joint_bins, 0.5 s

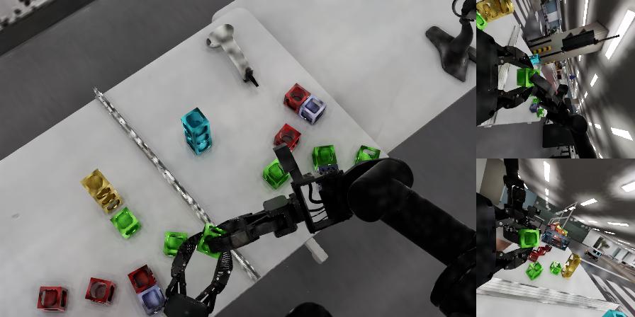R joints 10 -30 5 -99 -59 44 45, 352 -89 164, 35 92 -15, 42 -30 -86, 44. L joints -16 34 -69 -83 10 -31 5, 352 -82 163, 51 -86 -3, -84 -49 -24, 44. Camera 153 16 1167, 28 -23 -93, -64 -77 0

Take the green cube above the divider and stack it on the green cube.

133 123 123 127 126 127 133 196 128 128 128 130 127 126 129 0
